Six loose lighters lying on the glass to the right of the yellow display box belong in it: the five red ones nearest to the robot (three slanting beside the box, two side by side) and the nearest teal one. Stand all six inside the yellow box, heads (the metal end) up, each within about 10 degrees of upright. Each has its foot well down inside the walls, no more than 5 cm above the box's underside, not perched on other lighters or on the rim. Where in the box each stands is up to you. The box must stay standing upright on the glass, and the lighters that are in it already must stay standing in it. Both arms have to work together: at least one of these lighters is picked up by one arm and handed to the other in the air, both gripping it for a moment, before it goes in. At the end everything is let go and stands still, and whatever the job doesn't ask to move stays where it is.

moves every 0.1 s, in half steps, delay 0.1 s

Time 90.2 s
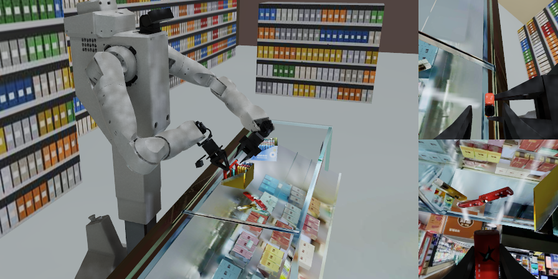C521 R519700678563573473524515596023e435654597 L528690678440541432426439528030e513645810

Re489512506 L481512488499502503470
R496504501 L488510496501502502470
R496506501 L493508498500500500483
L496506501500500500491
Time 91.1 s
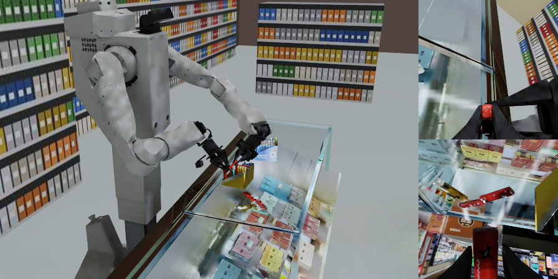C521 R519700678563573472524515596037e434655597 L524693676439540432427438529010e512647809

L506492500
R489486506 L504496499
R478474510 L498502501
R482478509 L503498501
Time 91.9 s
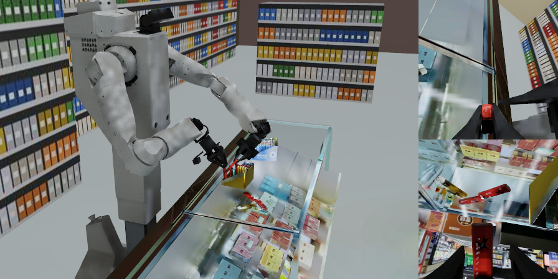C521 R516697680563573473524515596045e434655597 L526689676442543430424441527010e512645811

R489492470510514511500 L508498585511472477491
R504498464516522515500 L491510591513472476491
R519510472520526518500 L481510588511472479491
R533520486522528520500 L482508583509472478491
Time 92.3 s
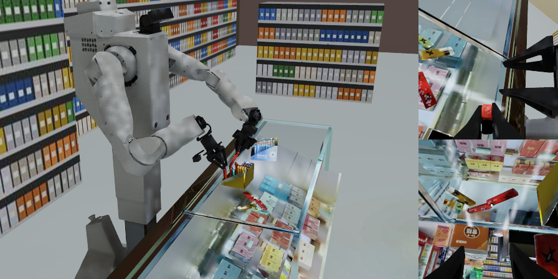C521 R516697675553580474533509594045e433654596 L528688690465556424411454507010e505639830

R535520496521526518500 L483506581509472478491
R534522505521526518500 L481510582511472477491
R532524505522526520500 L480512580511472477491
R534524505522526520500e537496518 L480514580511474477491
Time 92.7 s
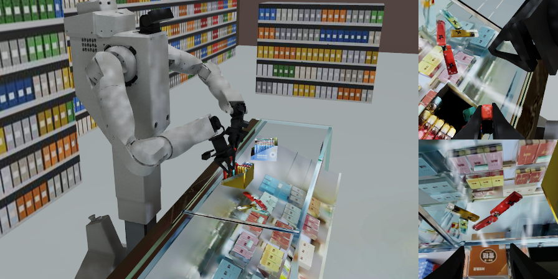C521 R521700673539589477547501588045e435656598 L526689703489563424406469488010e495633844

R534524507522526520500e540490515 L480516580509474478491
R539518503520526518500 L480526573508472476491
R544514503521528518500 L479538572510472475491
R538520510521528518500 L481560541510478481491
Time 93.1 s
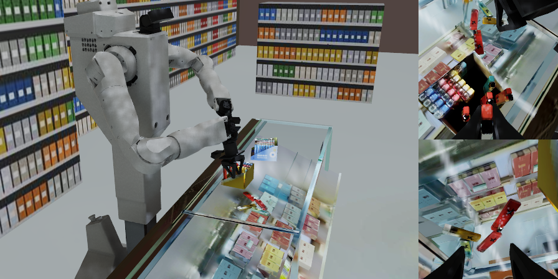C521 R528706673520597487565497576045e441656602 L525692719520567429407491465010e485624856

R534526511522526520500e532494518 L490570512508482486491
R528532511522526520500e532490516 L497550491502490493491
R534526505520526518500 L492526484
R539518503521528516500 L497512491
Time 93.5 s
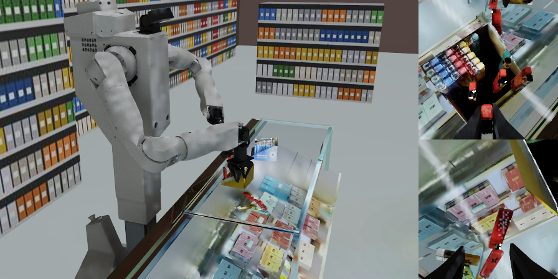C521 R533712674504600501578497562045e446656607 L523703723533569435411500455010e482627857

R531524510521526518500 L503510497
R515522512513516512500e519496512 L504508499
R506526511508510510500e516490503 L500504494
R507520506507508508500 L498504494
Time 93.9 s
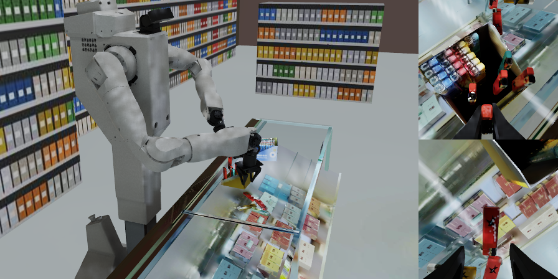C521 R538716675494599513587499549045e449657610 L524704723533568435411500455010e482628856

R520512497508510504500 L498504494
R515510501505508502500 L497504497
R505512507 L497502497
R501516508e508490497 L497502497
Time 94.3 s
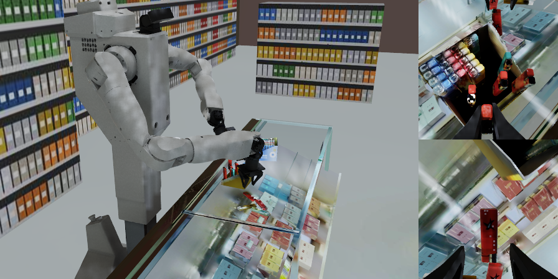C521 R540718674492598516590500544045e451656611 L524704722533568435411500455010e482628856

R500516506e509488495 L497502497
R502514499 L499502496
R509502495
R506498498
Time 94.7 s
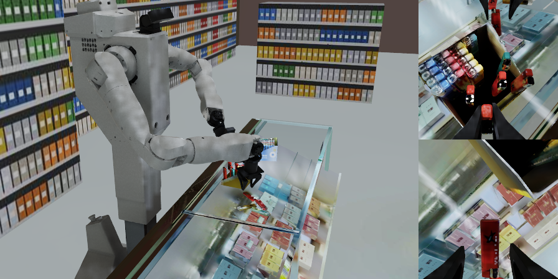C521 R539722676491598518589500545045e452656611 L524704722533568435411500455010e482629856

R504498500
R504498500
R504498500
R504496500
R504498499
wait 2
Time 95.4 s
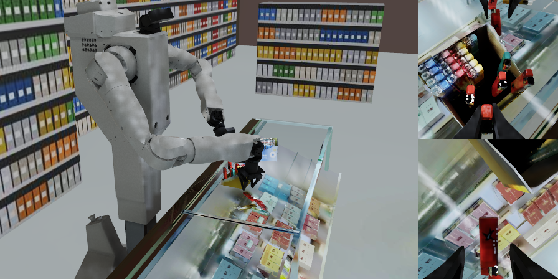C521 R540722676492598517590500545045e452656611 L524704722533568435411500455010e483629856

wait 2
R499512503500498500500 L500508489
R500524506500494500500 L502518478
R497532510 L502528476
R493532515 L501530480
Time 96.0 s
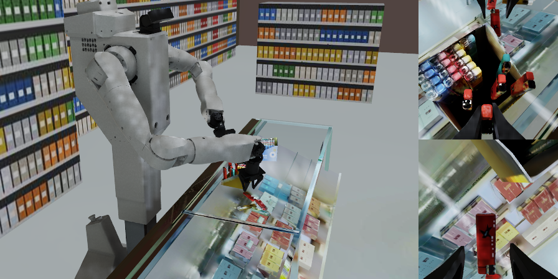C521 R541724675493598517589499545045e452656612 L524707719533568434411500455010e483631854

R490524514 L501520491
R493520509 L501518497
R497516503 L501518502
R497514503 L501520502
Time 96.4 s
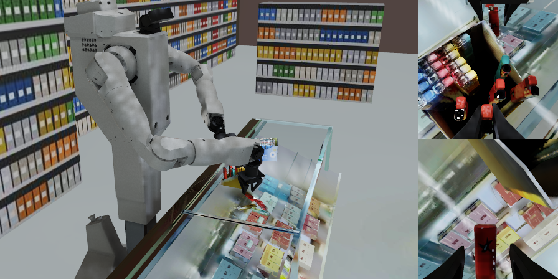C521 R540727676492598517589499546045e452657613 L524710717533568434411500455010e484635852

R495512504 L498516501
R494514507 L500514500
R494516507 L500514500
R496512506e504496499 L498510501
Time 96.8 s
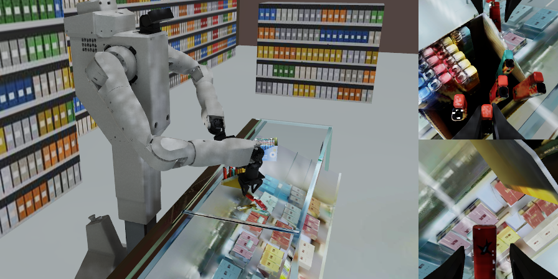C521 R541729676492598517589499546045e452658614 L525713717533568434411500455010e484636851

R496510506e504496499 L498504501500502500514
R495508504 L498502501500502500513
R497506503501500502474 L500502500500500500511
R497506503501500502474
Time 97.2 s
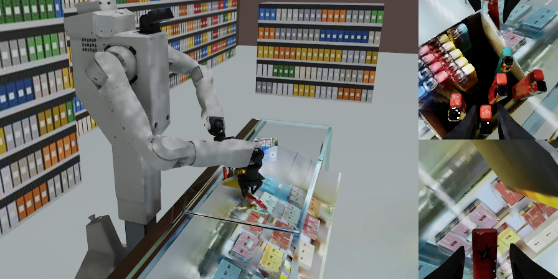C521 R540731676492598517589499546039e452657614 L524714717532568434410500456020e484636851

R498506505502498499485
R496506508
R494506507
R492506503
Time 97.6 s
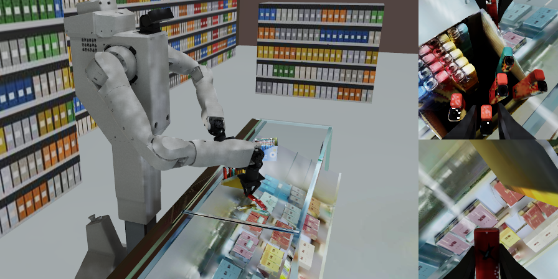C521 R541731676492598517589499546023e452657614 L524714717533568434410500456021e484636851

R494506502501500502506
R494506502
R495506504
R494504502
R495504504
R495504504
R494478502 L499492503
R494450502 L500486504
R495442493494492496500 L501480508
R504448477487488488500 L503476509
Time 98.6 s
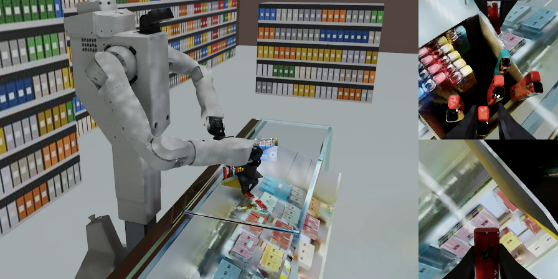C521 R538728679491598517588500548023e452657612 L524713717532567434410500456021e484636851

R507452468482482481500 L505472513
R500456470480478480500 L503472514
R494458477478474480500 L503462514
R492454479478474480500 L504458516
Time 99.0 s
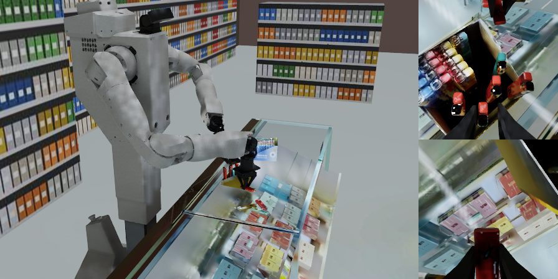C521 R537721675500600505580497559023e451652607 L523709718532567433410499456021e483633853

R494452483479474478500 L507452506500506506510
R494452483479476478500 L511452496498514511510
R489456487479476478500e501460468 L521452482495520515506
R486458492478476480500e503460469 L527458475494522517500
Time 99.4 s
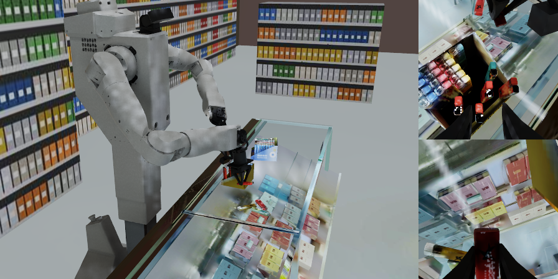C521 R533715674514599492567497574023e450648602 L522700717522568430407492463029e485629854

R487456494477476479500 L528466471494522519500
R492454496478476476500 L527468464492522520500
R485458499479476478500 L522468456491524522500
R481466501480476480500 L524472455493524522500
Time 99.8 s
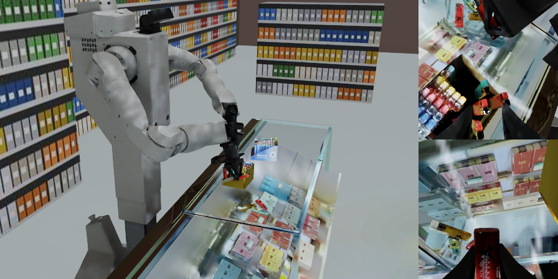C521 R529709674530594481552500585023e449643597 L526695712500567425405477479030e490629851

R482466502480476480500 L526472454492522520500e536532453
R482464504480476480500e480508492 L525474452491522521500e536534448
R482466504479476478500e475518494 L521480452491524521500
R476476509480476480500 L515490454493524522500
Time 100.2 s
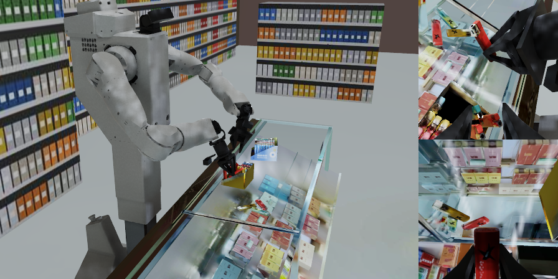C521 R525704676547585475537507593023e448642595 L529690704477560423408461497030e497634841

R471488509483482489500 L520482450492524520500
R485482506490488491500e477522500 L521478447492524520500
R501474502494494489500e472530504 L519482448492524520500
R495486498495498493500 L515486450492522520500
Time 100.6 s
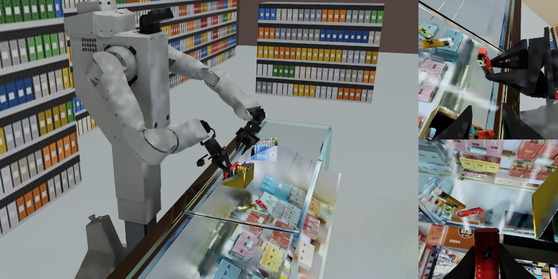C521 R520701678557578474526513596023e444645595 L532687695455550426417447515030e505639829

R487504499 L510492464496514512500
R500494496 L504496471496510508500
R510484492496500495500e484518504 L497496474496510508500
R512484491e481522505 L502504476498508507500
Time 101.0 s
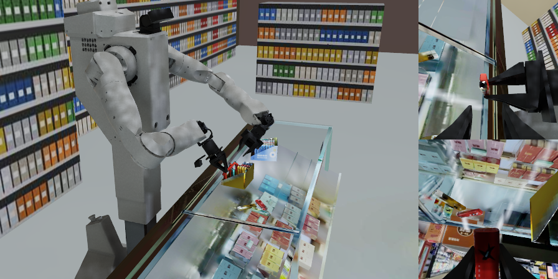C521 R518702679558577474524515596023e441648596 L532686688443542430424440526030e511642819

R502494495 L498500477498506505500
R495502498 L493498481
R507490495 L493500488
R512486493 L493504492
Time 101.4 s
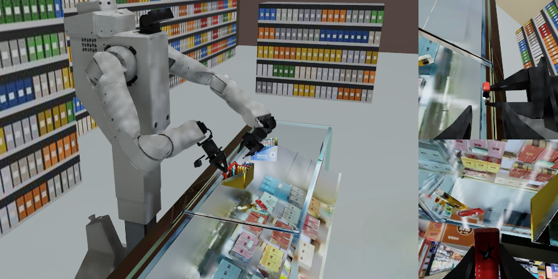C521 R517702679558577473524516596023e439651596 L532687685439540431427438529030e512643814

R507492495e486514503 L492506490
Re484516504 L490506491
R494504502 L492502495e505494496
R492508503 L496502500e506492498
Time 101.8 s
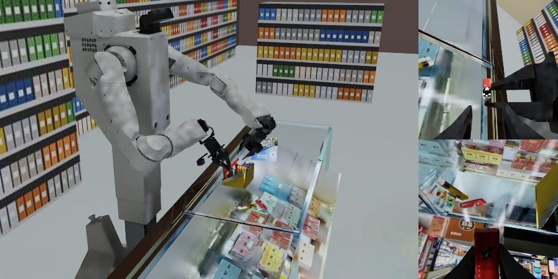C521 R519700678560575472525515596023e438652597 L531688683439540431427438529030e512644813

hold
R503496501 L506492500
R502498499 L506492500
L504494500
